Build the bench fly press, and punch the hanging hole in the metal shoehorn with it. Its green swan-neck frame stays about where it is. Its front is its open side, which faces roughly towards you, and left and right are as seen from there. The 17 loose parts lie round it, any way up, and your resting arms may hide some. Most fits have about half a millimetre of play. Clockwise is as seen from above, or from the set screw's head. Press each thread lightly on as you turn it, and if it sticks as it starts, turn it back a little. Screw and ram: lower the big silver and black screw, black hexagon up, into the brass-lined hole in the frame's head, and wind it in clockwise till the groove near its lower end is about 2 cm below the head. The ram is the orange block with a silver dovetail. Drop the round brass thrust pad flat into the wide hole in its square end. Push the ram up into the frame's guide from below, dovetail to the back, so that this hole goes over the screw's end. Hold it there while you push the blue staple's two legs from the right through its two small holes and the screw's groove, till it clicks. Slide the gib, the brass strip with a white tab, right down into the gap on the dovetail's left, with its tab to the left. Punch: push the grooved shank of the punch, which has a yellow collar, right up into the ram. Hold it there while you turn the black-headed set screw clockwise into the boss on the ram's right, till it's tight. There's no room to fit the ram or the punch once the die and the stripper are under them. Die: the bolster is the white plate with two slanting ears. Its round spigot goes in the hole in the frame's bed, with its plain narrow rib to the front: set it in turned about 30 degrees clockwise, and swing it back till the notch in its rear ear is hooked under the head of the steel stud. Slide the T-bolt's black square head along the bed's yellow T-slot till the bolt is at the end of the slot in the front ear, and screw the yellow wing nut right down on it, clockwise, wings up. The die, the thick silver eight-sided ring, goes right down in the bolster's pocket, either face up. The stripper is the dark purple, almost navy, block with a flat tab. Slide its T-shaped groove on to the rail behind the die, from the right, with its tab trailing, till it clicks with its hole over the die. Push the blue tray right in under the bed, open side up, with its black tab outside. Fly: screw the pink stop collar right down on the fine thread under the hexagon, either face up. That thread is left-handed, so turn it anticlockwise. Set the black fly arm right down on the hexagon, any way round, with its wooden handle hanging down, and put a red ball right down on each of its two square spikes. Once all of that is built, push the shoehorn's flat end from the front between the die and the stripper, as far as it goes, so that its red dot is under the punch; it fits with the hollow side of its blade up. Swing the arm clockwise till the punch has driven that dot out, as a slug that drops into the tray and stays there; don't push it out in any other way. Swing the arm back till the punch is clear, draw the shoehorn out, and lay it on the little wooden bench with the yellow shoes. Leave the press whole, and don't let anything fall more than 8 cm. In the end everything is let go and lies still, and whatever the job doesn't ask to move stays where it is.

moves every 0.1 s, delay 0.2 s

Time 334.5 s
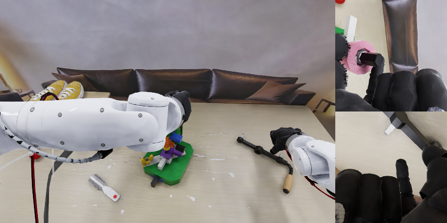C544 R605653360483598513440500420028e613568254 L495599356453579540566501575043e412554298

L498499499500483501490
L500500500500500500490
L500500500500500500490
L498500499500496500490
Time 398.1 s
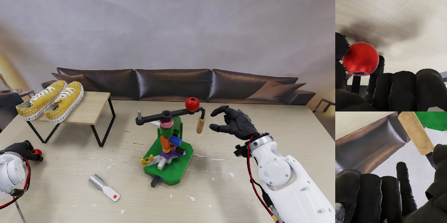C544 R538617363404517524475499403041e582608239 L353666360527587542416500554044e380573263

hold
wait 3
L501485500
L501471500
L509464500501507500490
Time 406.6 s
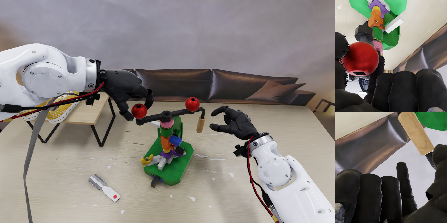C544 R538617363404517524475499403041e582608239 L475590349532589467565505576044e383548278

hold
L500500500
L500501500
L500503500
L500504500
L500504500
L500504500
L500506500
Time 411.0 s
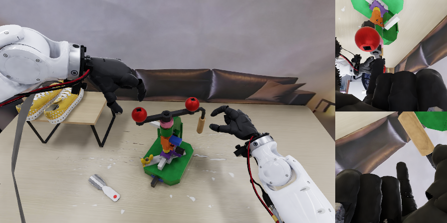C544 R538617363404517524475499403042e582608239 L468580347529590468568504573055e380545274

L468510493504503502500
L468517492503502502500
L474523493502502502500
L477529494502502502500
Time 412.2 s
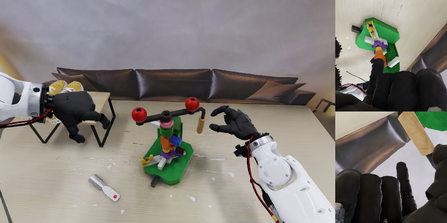C544 R538617363404517524475499403042e582608239 L440604341520595477576500565055e371550258

L485537496500501501500
L486536496500501501500e501502503
L488537496e502502504
L488536497501501501500
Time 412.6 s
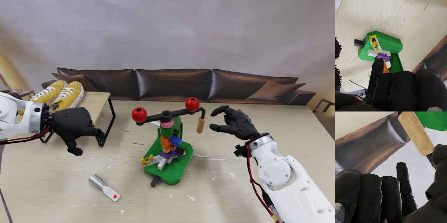C544 R538617363404517524475499403042e582608239 L435618340518596478577500564055e371552257

L489536497
L489537496500500501500
L489537496500501502500
L490534496
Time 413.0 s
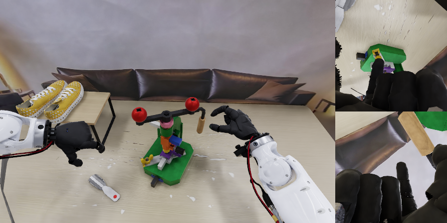C544 R538617363404517524475499403042e582608239 L431630339518596480578499563055e372554259

L493522497
L494518497
L495517498501501500500
L495518497
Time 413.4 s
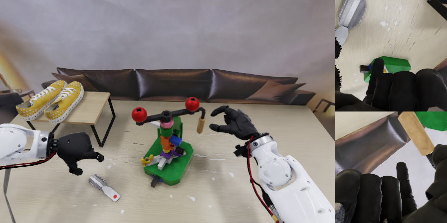C544 R538617363404517524475499403042e582608239 L427643338516597480579500562055e374558261

L495515498
L496512499
L496510499
L497509499500500501500
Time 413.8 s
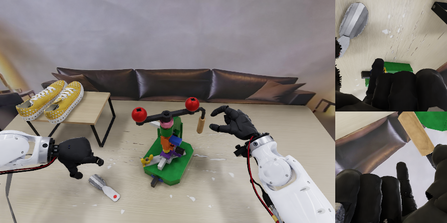C544 R538617363404517524475499403042e582608239 L426648337516597481579499561055e375560263

L497508499
L498508499
L497508499
L498505499
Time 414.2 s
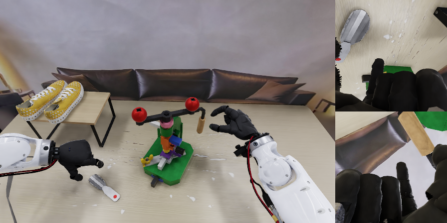C544 R538617363404517524475499403042e582608239 L425652337515597481579500561055e376561264

L499503499
hold
hold
hold
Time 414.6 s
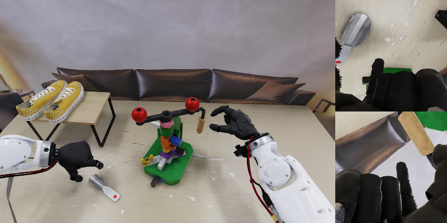C544 R538617363404517524475499403042e582608239 L424653337515597481579500561055e376562264

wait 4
L501511499501500501500
L501519498
L502521495
L500512497
L500510498500500500495
L500510500500500500495
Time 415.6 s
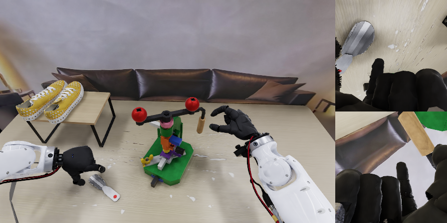C544 R538617363404517524475499403042e582608239 L425660336514597482579500561055e378565266

L501511498
L501508499
L500508499
L500507499
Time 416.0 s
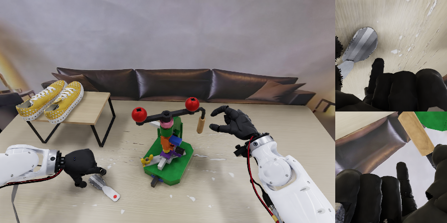C544 R538617363404517524475499403042e582608239 L425663336514597481579500561053e379567267

L500508498
L501507499
L501504499
hold
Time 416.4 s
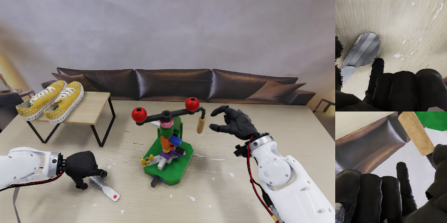C544 R538617363404517524475499403042e582608239 L425666336514597481579500561053e380568267

L500501500500500500460
L500501500500500500460
L499500500500500500463
L499500500500500500464
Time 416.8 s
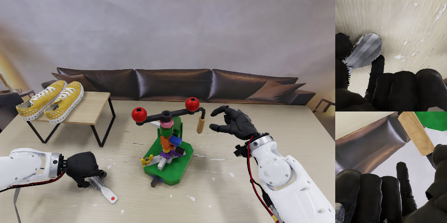C544 R538617363404517524475499403042e582608239 L425667336514597481579500561039e381569268

L499500500500500500464
L500500499
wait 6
L499495500500494500490
L499489499500487500490
L500491498500484500490
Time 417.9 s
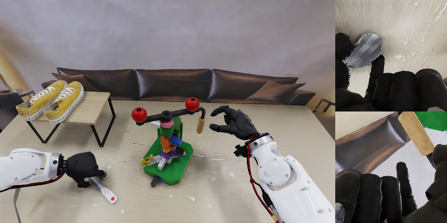C544 R538617363404517524475499403042e582608239 L425667335515597482578500562039e380568267

L503495497501483499490
L503498496500482499490
L502499495500482500490
L503498496500482500490
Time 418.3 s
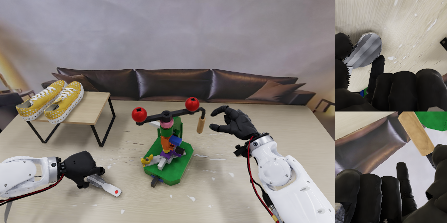C544 R538617363404517524475499403042e582608239 L424665335518597486561500580039e376565260

L503498496500482499490
L503498496500482499490
L502499496500482499490
L503499496500482499490
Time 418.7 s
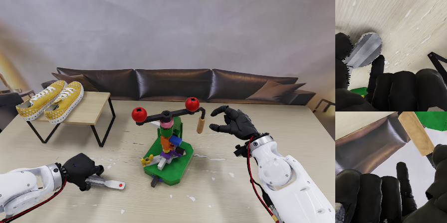C544 R538617363404517524475499403042e582608239 L424664334521597492536500593039e373564255

L503499497500482500490
L503498497500482500490
L504498497501482499490
L505499497501483499490
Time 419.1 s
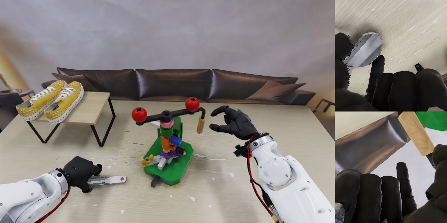C544 R538617363404517524475499403042e582608239 L424665333523597497512500599039e372564253

L506500497500483499490
L505499498500482499490
L506498498500482499490
L506498498500482499490
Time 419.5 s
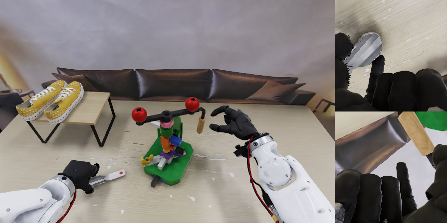C544 R538617363404517524475499403042e582608239 L424665331522597504481500598039e374568253

L506499499501483499490
L505499499501482499490
L505499499500482499490
L504501496500480498490
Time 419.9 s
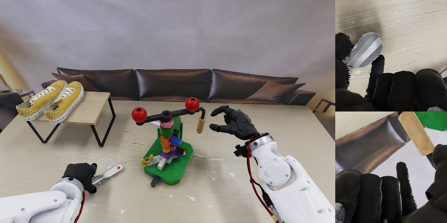C544 R538617363404517524475499403042e582608239 L424664330521597510458500591039e376572255

L498502494499477498490e543566442
L493505491498474498490e551559450
L492505491498474498490e555549462
L497508493499484497490
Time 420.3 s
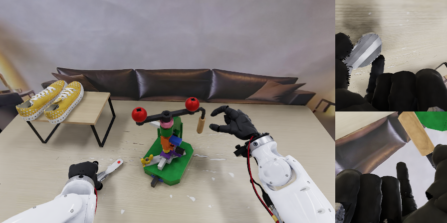C544 R538617363404517524475499403042e582608239 L427663330516597516437497578039e387594239

L500509497500493498490
L498505500
Le513507492
Le512507492
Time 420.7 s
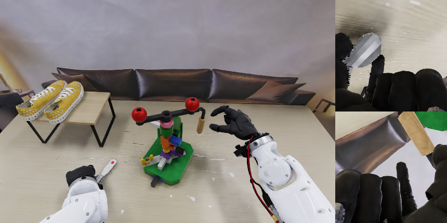C544 R538617363404517524475499403042e582608239 L425666328515597518423500564039e400605230

hold
hold
hold
hold
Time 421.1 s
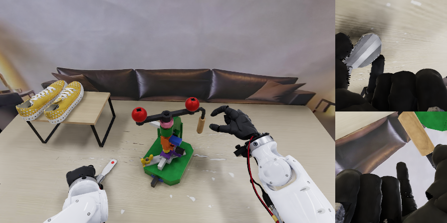C544 R538617363404517524475499403042e582608239 L425666328515597518423499564039e403607228

L500501501
L500502501
L500503501e515507491
L500503501e519509488
L499504498
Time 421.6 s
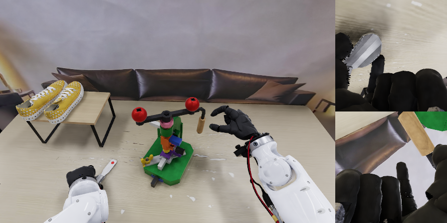C544 R538617363404517524475499403042e582608239 L425666329514597518423499564039e404607228

L499501499
hold
hold
hold
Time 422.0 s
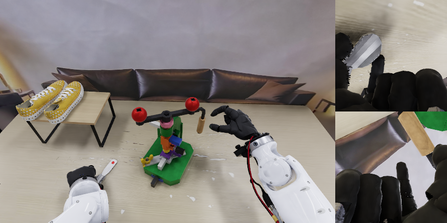C544 R538617363404517524475499403042e582608239 L425667329515597519423499564039e408609225

L500501499500500500515
L500501499500500500515
L500501499499500500512
L500500500
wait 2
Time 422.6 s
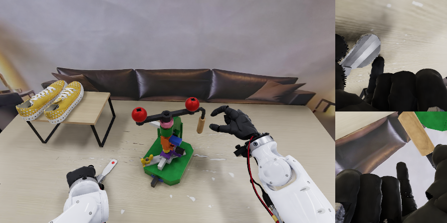C544 R538617363404517524475499403042e582608239 L425667328514597519423499564047e408609225

hold
L500489500500506500500
L500477500500512500500
L498472501501515500505e482488486
L498473501501517501505e482487486
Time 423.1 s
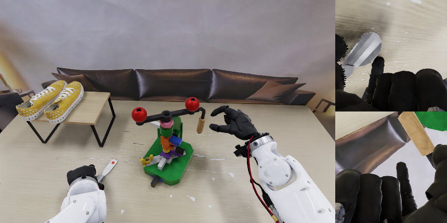C544 R538617363404517524475499403042e582608239 L426666328515597517425500566047e407608225

L497483499501517502500
L497490500501517504500
L498496499500518504500
L498496500500518504500
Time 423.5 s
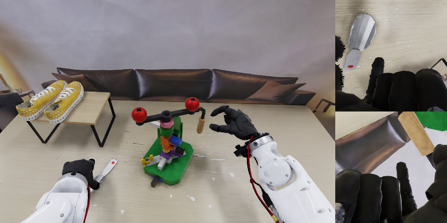C544 R538617363404517524475499403042e582608239 L426656328518598513446499584051e397602221

L497497500500518505500
L498497500500518504500
L497498500500518504500
L496498501501518505500
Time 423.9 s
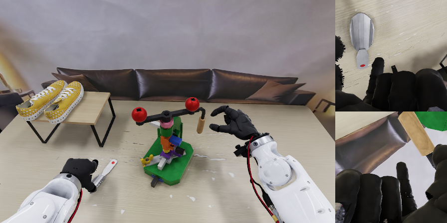C544 R538617363404517524475499403042e582608239 L426655328516598507471497596051e389595221

L497499501500518505500
L497499500500518504500
L497497501501518504500
L496498501500517505500
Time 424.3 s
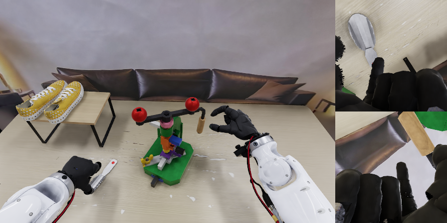C544 R538617363404517524475499403042e582608239 L427655328512599504498497600051e382588222

L497498502500517505500
L498498502501518504500
L498498501501518504500
L498499501502518504500
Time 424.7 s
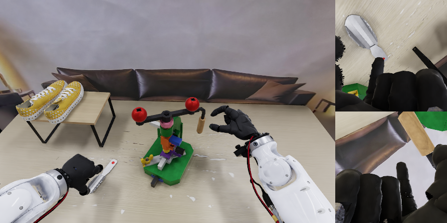C544 R538617363404517524475499403042e582608239 L427654328507600502525497597051e377582226

L498499502503518504500
L498499501502518504500e493488513
L498499501503518504505e494489513
L498499502504518504505
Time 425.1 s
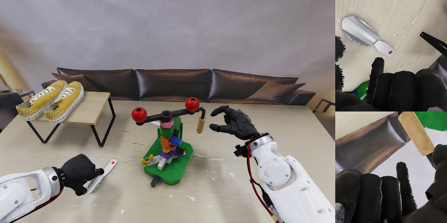C544 R538617363404517524475499403042e582608239 L427653328503600503547496588051e375578229

L498500501504517503500
L498499502504517503500
L498499502505517503500
L499499502505517502500
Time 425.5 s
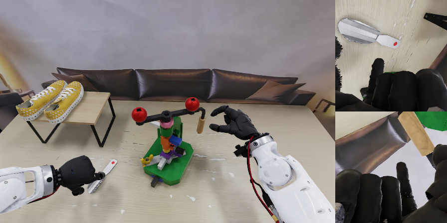C544 R538617363404517524475499403042e582608239 L427653328499600508569495572054e373575233

L498500501505517502500
L499500502506517502500
L500500502506517502500
L501499502506517501500
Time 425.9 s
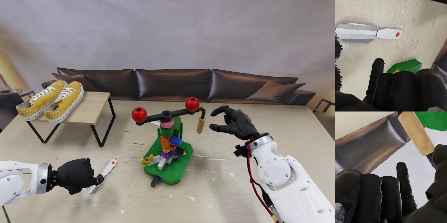C544 R538617363404517524475499403042e582608239 L426653328498599517587494548054e373574238

L500499502506517501500
L500499502506517502500
L501499503506517502500
L501499503506517501500
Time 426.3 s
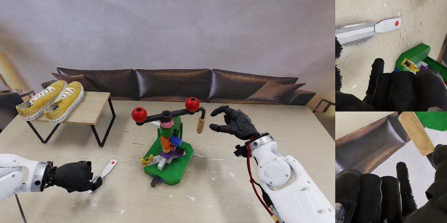C544 R538617363404517524475499403042e582608239 L426653328501597525597493523054e374575242

L501499502506517501500
L501499502506517502500
L501499502506518502500
L501499503506518501500
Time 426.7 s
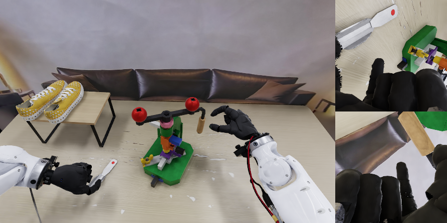C544 R538617363404517524475499403042e582608239 L426653328506594533600495497054e376577247

L501499503506517501500e504496518
L501499502507517502500e503494518
L500500501504510502500
hold
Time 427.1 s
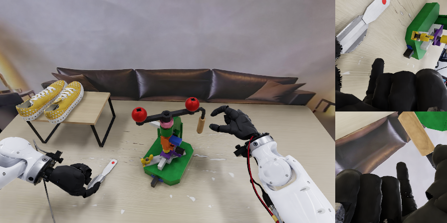C544 R538617363404517524475499403042e582608239 L427653328513591539596499471054e378577253

hold
hold
Le496488508
Le494475515
L495501499e494468518
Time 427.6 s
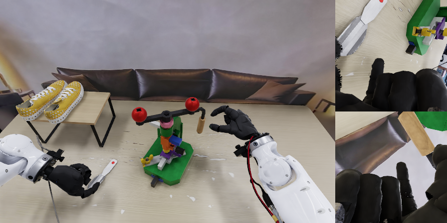C544 R538617363404517524475499403042e582608239 L427653328515590540594500466054e378575256

L495501499e496468520
L495501499e499476516
L495501499
L496500499
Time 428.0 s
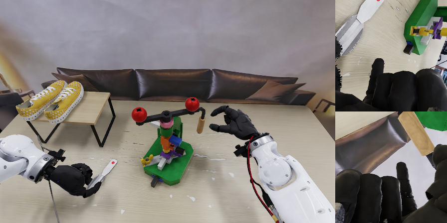C544 R538617363404517524475499403042e582608239 L428652328516590540594499467054e376566262

hold
hold
hold
hold
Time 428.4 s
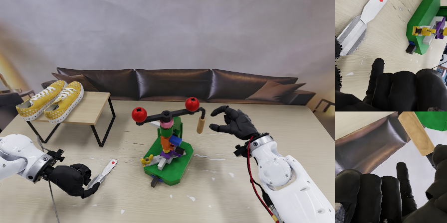C544 R538617363404517524475499403042e582608239 L427653328514590540594500466054e377563264

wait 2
L501510503500501500496
L502518505500503500500
L502521504499503500500
L500513502
L500511501
L501511502
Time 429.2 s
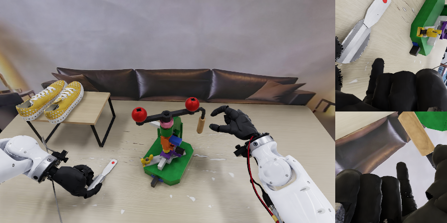C544 R538617363404517524475499403042e582608239 L427658330516590540593500463054e380566267

L502512501
L501509500499501500500
L501508500
L501508501
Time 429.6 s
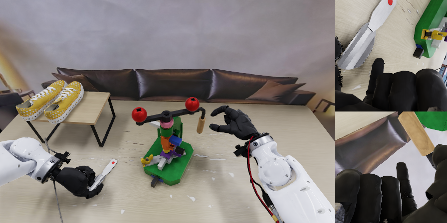C544 R538617363404517524475499403042e582608239 L427661331516590540593500463054e382569269

L502509501e506501508
L502509500e506500508
L500505500
hold
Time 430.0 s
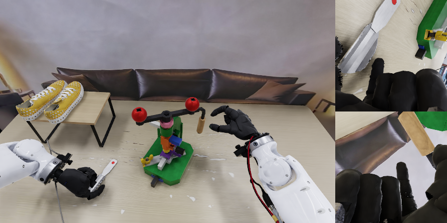C544 R538617363404517524475499403042e582608239 L428664331516591539593499463054e384570271

L500501501500500500460
L500501501500500500460
L501501500500500500468
L501501499500500500468
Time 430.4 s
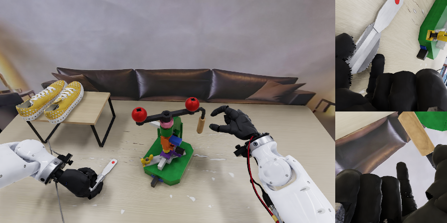C544 R538617363404517524475499403042e582608239 L428665332516591539593500463035e384570272

L501500499500501500468
hold
hold
hold
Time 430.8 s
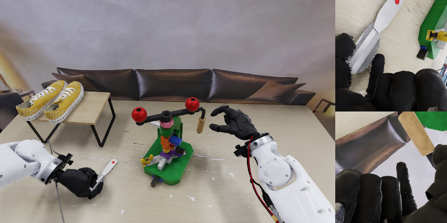C544 R538617363404517524475499403042e582608239 L428665332516591539593500462035e384570272

hold
L501486500
L501472500
L512460498
L524456495
L537456491
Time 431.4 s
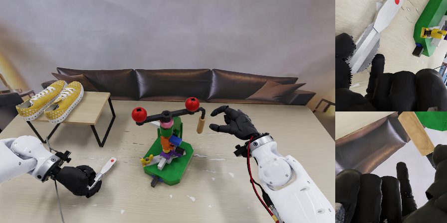C544 R538617363404517524475499403042e582608239 L428658331515591538593500462035e381566270

L542459488501500499490
L541470488
L537479489
L534483489500500500490
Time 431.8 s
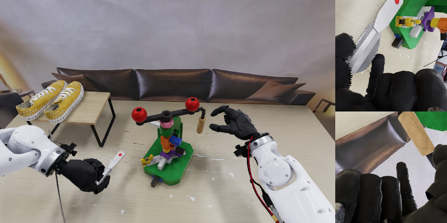C544 R538617363404517524475499403042e582608239 L440644328515591539593501463035e376559265

L522488493
L523494493
L529499491
L538499487
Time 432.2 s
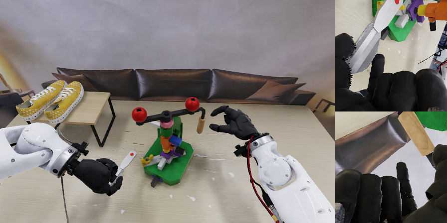C544 R538617363404517524475499403042e582608239 L453638323515591539593501463035e375557265

L525499491
L524505491
L526510492
L528511488499500500490
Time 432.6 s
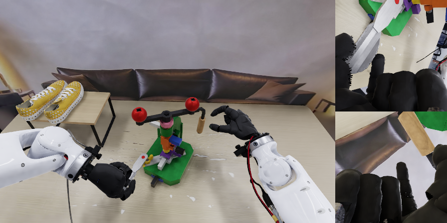C544 R538617363404517524475499403042e582608239 L464638320515591539593501463035e377559267

L522510490
L514506493
L511506497
L510507500
